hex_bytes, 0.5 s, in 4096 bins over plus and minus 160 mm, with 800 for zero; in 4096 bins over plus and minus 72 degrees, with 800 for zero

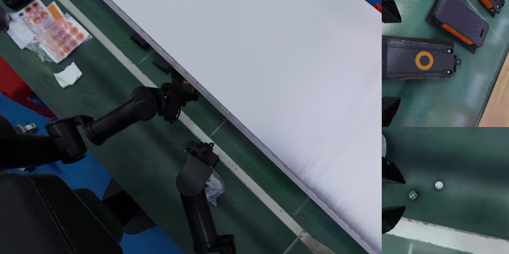R 31 877 10, -2 100 2, 54 -1 84, 34. L -39 861 302, 14 82 55, 97 0 -24, 105. Camera 944, 0 99 14, 100 0 0

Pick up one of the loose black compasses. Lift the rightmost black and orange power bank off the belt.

8477E982A80E7DF7C7ACD8077FE803800800802000
